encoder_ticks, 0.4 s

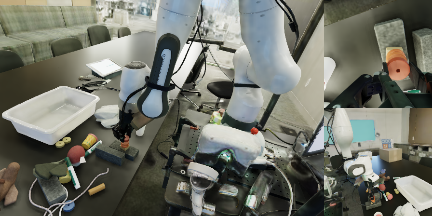R joints 28 28 -10 -147 8 179 31, 428 104 94, 9 -4 -99, 35 94 -1, 34. Camera 181 675 644, 16 -84 -52, -95 -28 16
2364,2369,1937,375,2142,4080,2396,34

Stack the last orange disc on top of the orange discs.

2363,2389,1945,381,2156,4095,2410,0
